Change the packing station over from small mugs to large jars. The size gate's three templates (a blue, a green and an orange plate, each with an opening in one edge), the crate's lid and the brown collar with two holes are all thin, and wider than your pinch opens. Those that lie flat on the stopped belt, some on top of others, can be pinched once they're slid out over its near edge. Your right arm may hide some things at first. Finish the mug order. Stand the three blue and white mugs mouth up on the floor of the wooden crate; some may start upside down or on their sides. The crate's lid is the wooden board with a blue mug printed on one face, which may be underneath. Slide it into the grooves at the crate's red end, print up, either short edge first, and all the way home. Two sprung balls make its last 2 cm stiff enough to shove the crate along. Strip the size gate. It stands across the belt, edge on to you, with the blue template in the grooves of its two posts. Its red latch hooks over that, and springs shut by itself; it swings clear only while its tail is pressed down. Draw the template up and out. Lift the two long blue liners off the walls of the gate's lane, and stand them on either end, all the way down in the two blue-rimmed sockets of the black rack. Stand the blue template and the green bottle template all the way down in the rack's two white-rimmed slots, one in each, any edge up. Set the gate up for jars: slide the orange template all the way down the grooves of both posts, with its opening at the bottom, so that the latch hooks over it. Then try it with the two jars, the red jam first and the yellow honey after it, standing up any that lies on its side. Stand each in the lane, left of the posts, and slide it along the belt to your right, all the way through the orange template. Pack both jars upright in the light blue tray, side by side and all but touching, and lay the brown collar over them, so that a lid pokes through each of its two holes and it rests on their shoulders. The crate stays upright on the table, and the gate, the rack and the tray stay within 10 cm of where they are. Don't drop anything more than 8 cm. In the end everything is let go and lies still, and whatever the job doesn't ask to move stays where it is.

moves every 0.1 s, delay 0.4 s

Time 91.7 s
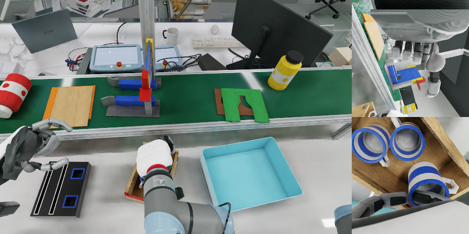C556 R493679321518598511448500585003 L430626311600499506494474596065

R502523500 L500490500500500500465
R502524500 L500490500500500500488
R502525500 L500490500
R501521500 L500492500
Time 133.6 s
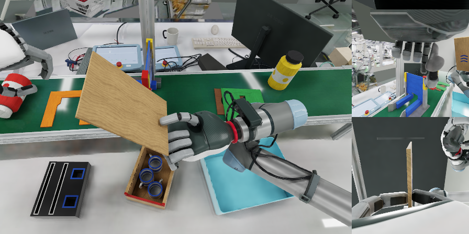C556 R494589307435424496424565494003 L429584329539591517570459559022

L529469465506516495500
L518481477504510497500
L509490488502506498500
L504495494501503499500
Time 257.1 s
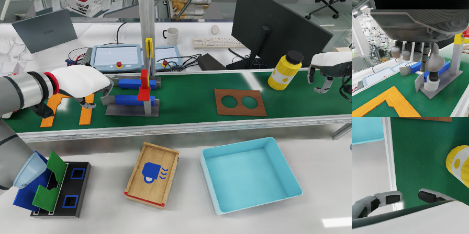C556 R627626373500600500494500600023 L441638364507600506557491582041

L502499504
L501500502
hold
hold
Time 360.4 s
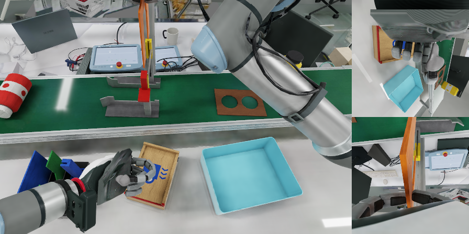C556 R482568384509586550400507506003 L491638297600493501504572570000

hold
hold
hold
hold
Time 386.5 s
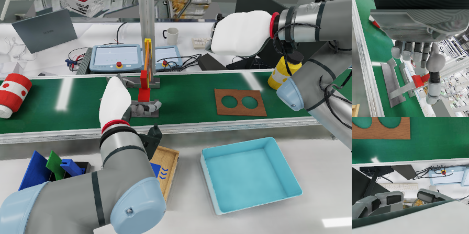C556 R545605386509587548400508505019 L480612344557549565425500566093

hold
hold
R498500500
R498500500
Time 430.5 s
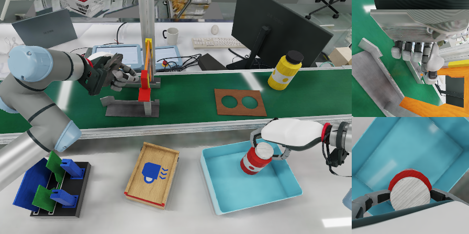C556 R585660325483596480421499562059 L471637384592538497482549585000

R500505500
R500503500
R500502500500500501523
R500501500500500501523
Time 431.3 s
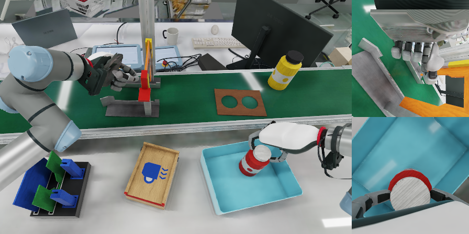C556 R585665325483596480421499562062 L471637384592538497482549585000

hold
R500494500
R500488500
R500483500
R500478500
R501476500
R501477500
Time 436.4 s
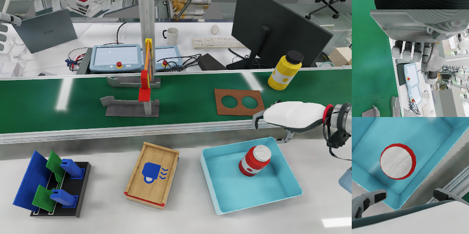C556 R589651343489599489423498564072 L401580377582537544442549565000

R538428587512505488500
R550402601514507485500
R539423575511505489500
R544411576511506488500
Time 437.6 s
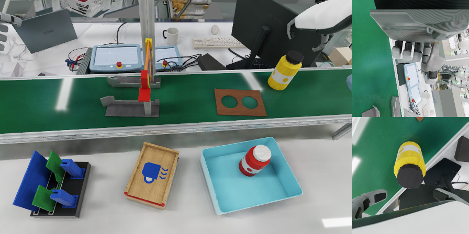C556 R615602402518597517431500572072 L401581377582537544442549565000

hold
hold
hold
hold
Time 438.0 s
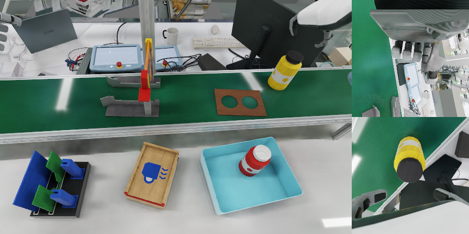C556 R616601404519596518432500573072 L401581377582537544442549565000

hold
hold
R501507500
R501513501
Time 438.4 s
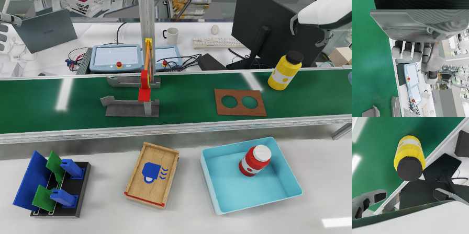C556 R616600404519596519432500573072 L401581377582537544442549565000

R502519502
R502520501
R502522502
R502523501
R503525502
R503526502
R503527502
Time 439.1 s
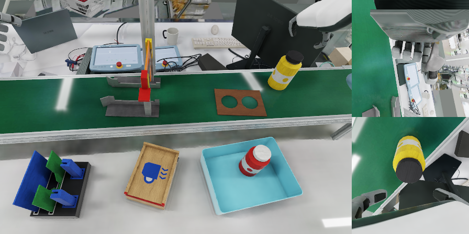C556 R616603404519596519431499573073 L401581377582537544442549565000

R503524501
R503525501
R503525501
R503526502
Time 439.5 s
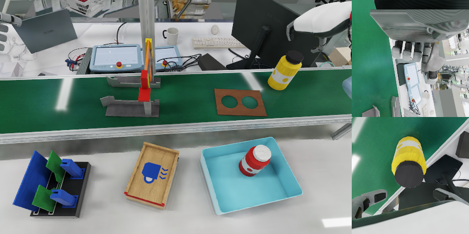C556 R617608405519596519431499573073 L401581377582537544442549565000

R502527502
R502523502
R502522501
R502521501
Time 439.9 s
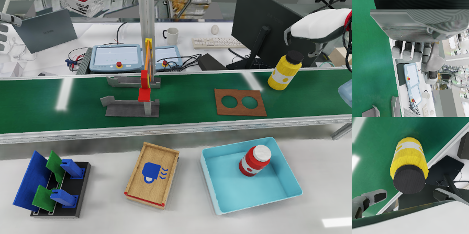C556 R617613405519596519431499573073 L401581377582537544442549565000

R502518501
R502516501
R502515500
R501511500
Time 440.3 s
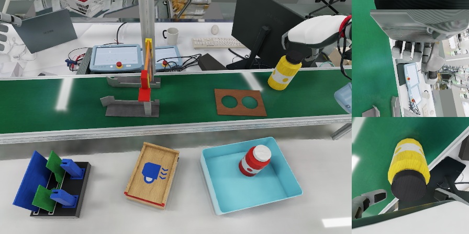C556 R618618406519596519431499573073 L401581377582537544442549565000

R501508500
R501505499499500500460
R501504499499500500460
R500503499499500500460
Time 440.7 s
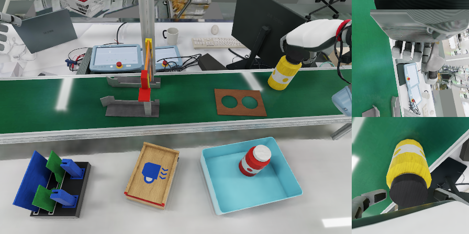C556 R618621406519596519431499573073 L401581377582537544442549565000

R500503499499500500460
R500503499499500500460
R500504499499500500460
R500498499
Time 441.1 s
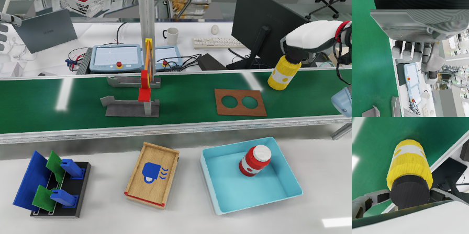C556 R618621406519596519431499573060 L401581377582537544442549565000

R500492499
R501488499
R501482500
R500477500
R500479501
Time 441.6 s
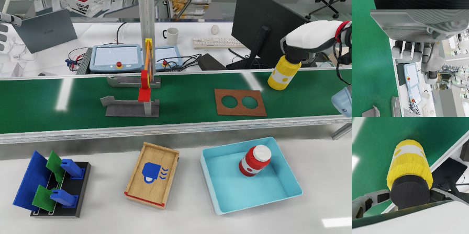C556 R618621406519596519431499573060 L401581377582537544442549565000

R499485500
R499490500
R499494500
R500496501
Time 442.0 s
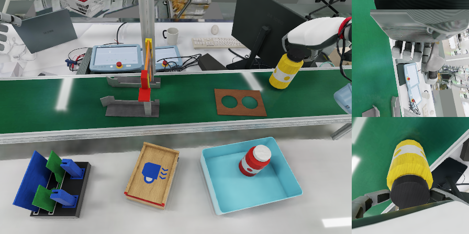C556 R619618406519597518432500573060 L401581377582537544442549565000

R500498501
hold
hold
hold
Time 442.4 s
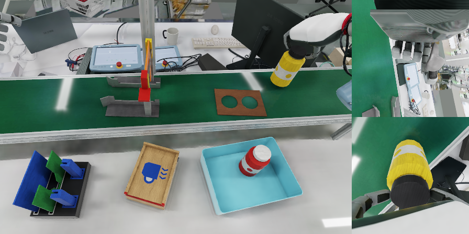C556 R618615406519597518432500573060 L401581377582537544442549565000

hold
hold
R484496503501498501490
R439481511503494503490
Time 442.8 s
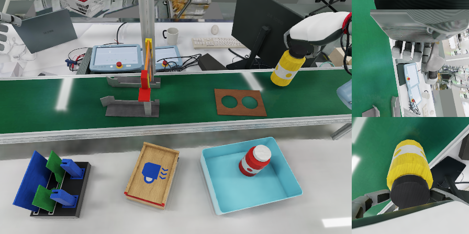C556 R618615406519597518431500573060 L401581377582537544442549565000

R372459516507487505490
R379462514506488505490
R402470510505491504490
R357453503507487507490
R386463500505490506490
R319436488508483510490
R353447487506486508490
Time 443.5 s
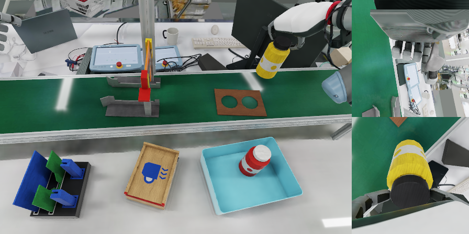C556 R595607410514596524426494566060 L401581377582537544442549565000

R386459487505489506490
R345439470506485510490
R378452473505488508490
R402461477504491507490
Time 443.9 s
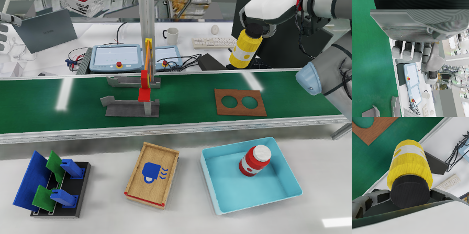C556 R567597411507595529421488559060 L401581377582537544442549565000

R363439457505487510490
R393452464504490508490
R356429442505486512490
R388443451504488510490
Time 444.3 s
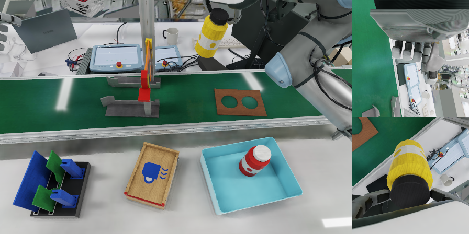C556 R535585407498594534416480550060 L401581377582537544442549565000

R417458462502491508490
R413452454502490509490
R424456457502492508490
R439465464502494506490
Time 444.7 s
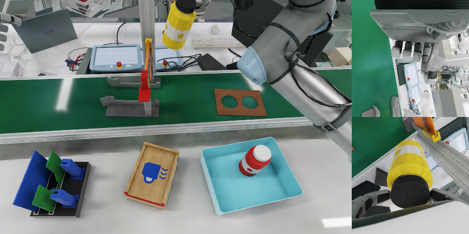C556 R506572398487592537413472541060 L401581377582537544442549565000

R458476474501496504490
R476486484501497502490
R487493491
R493497494
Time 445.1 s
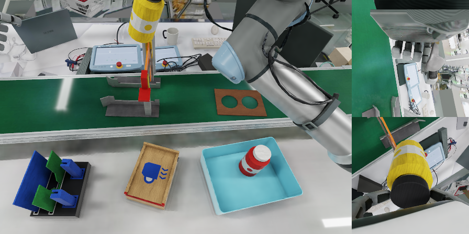C556 R485560389478590538412465533060 L401581377582537544442549565000

R495499496
R497500497
R498500498
hold
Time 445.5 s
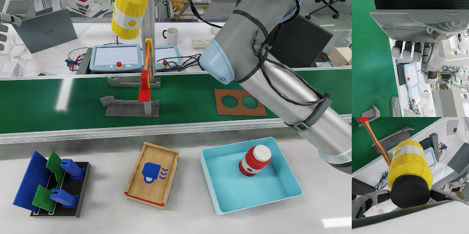C556 R478556384475589538412462530060 L401581377582537544442549565000

hold
hold
hold
hold
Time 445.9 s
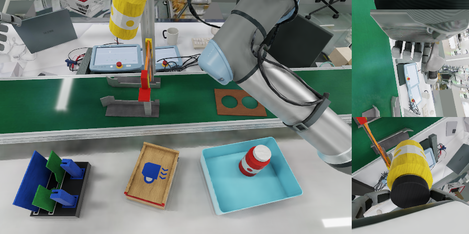C556 R477556384475589538412462529060 L401581377582537544442549565000

R491534506497502495490
R469608510491504481490
R470607510491504481490
R457667500487504469490
R467633496490503475490
R476601494492502480490
R479595488493500481490
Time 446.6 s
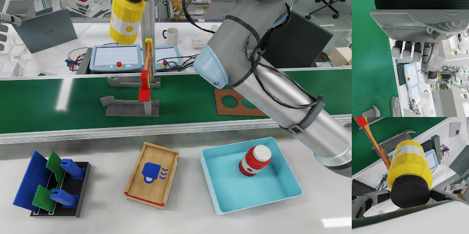C556 R474564384479591536411467531060 L401581377582537544442549565000

R486566490495500486490
R491547493497500490490
R495528496498500494490
R498515498499500497490
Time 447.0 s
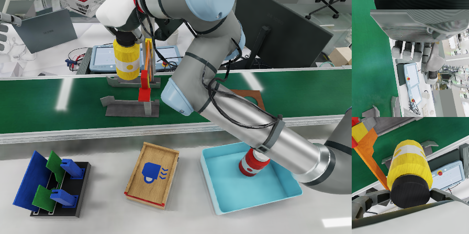C556 R465598384501596527407491536060 L401581377582537544442549565000

R499508499
R500504500
R500502501
hold
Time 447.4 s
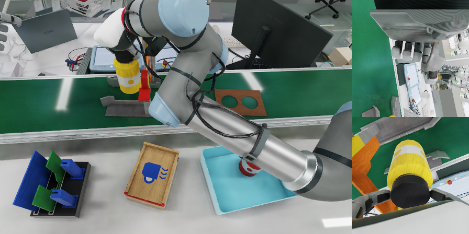C556 R463608382508597525407499536060 L401581377582537544442549565000

hold
hold
hold
hold
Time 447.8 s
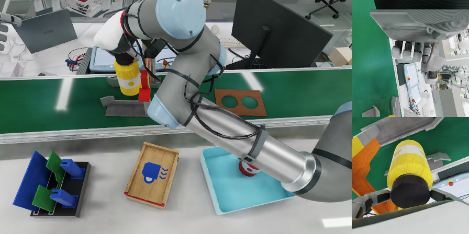C556 R463610382509597524407500535060 L401581377582537544442549565000

R501505501
R501511501
R501517502
R501517501
R502521501
R501522501
R502525500
R501523500
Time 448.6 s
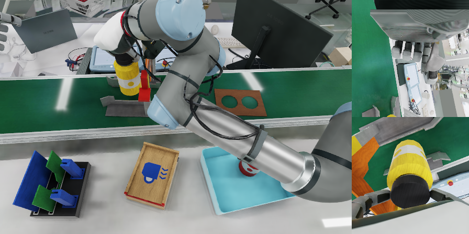C556 R462611383509597525406499535060 L401581377582537544442549565000

R502521500
R502518500
R502515500
R502513500
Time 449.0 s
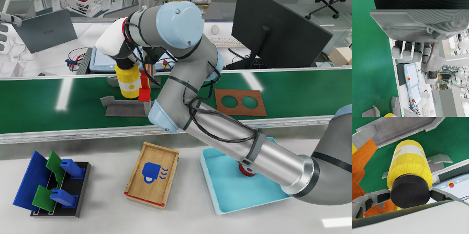C556 R462616383509597525407499536060 L401581377582537544442549565000

R501510499
R501507499
R501506499500500500524
R502504500500500500524
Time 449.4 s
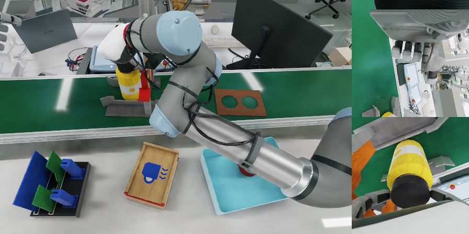C556 R462619383509597525407499536060 L401581377582537544442549565000

R502504500500500500522
R502504500500500500507
R502503499500500500505
R501502500500500500505
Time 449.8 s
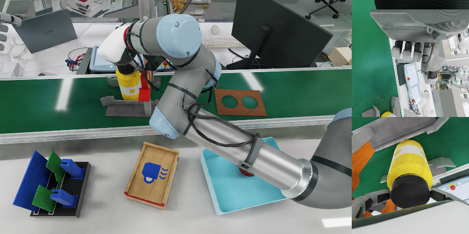C556 R462621383508597525407499536065 L401581377582537544442549565000

hold
R500494500
R499487500
R499482500
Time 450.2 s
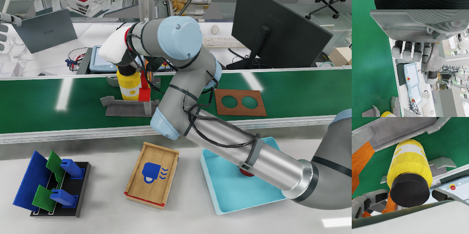C556 R463622383509597525407499536068 L401581377582537544442549565000

R499476500
R499471501
R499472501
R499472501
R499472501
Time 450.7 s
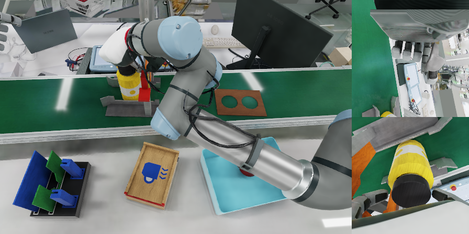C556 R463621383509597524407500536068 L401581377582537544442549565000

R499477501
R499476501
R499475501
R499474501
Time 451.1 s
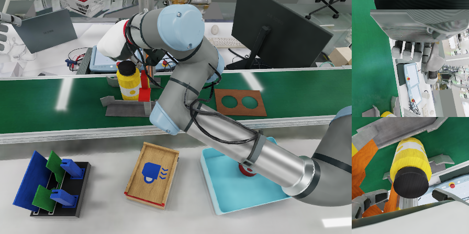C556 R463616383509597524407500535069 L401581377582537544442549565000

R499472501
R499472501
R499477501
R499483501
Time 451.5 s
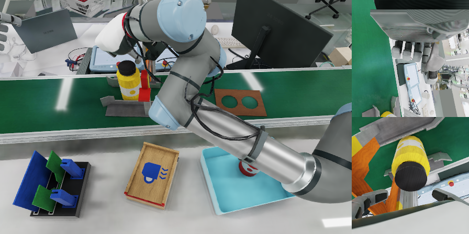C556 R463611383509597524407500535069 L401581377582537544442549565000

R499488501
R499491501
R499493500
R500495500
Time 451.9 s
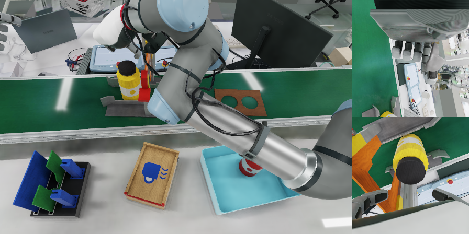C556 R463606383509597524407500535069 L401581377582537544442549565000

R500498500
hold
hold
hold
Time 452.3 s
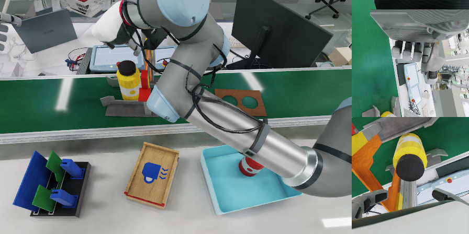C556 R463604383509597525407499536069 L401581377582537544442549565000

R500502500
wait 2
R500502500
R500502500
R500502500
R513496505499502499500
R547479517497506500500
R596455531493512501500
R590454529494511501500
R631432532491517503500
R603446522493514502500
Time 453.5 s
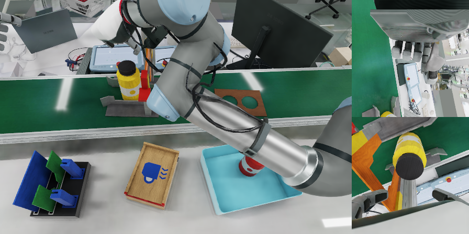C556 R464603383509597524407500536069 L401581377582537544442549565000

R638426516491519505500
R607441509493515504500
R635425499491520507500
R603441496493515506500
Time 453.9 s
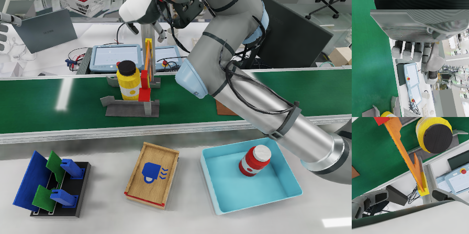C556 R486593390510598518411501545069 L401581377582537544442549565000

R620431485491519508500
R590447486493514506500
R594444479493515507500
R578453478494513507500
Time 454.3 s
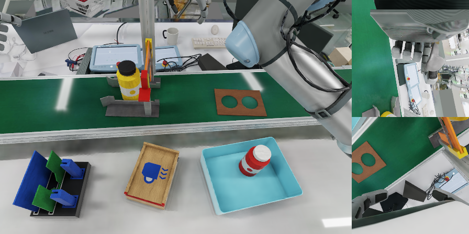C556 R515577393508599510418501557069 L401581377582537544442549565000

R557465482496510505500
R537476487498506504500
R520486492499504502500
R510492496
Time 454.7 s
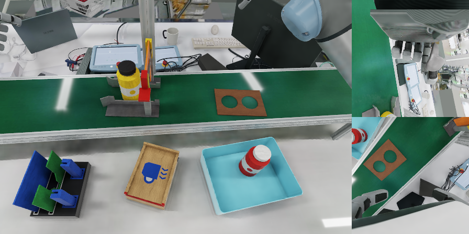C556 R539563390504600503426501567069 L401581377582537544442549565000

R505495498
R503497498
R502498499
hold
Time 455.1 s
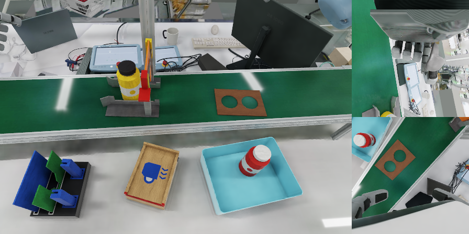C556 R550557386500600501431500572069 L401581377582537544442549565000

hold
hold
hold
hold
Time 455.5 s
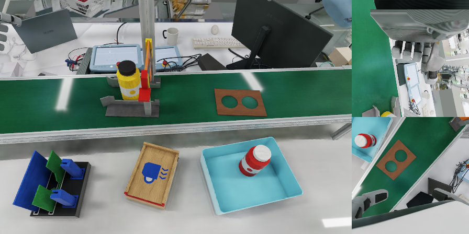C556 R551556386500600500431500573069 L401581377582537544442549565000

L504504502500501500500
L514515509500504501500
L529532518500509501500
L547553526499515502500
L564573531499521502500
L578592530499526501500
L565576522500521501500
L571585517500523500500
